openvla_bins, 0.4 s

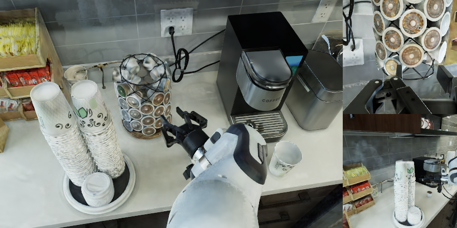R -2 2 834, -54 -60 59, -84 42 -35, 54. Camera 865, 0 -63 -78

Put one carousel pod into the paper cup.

121 119 138 128 128 128 155
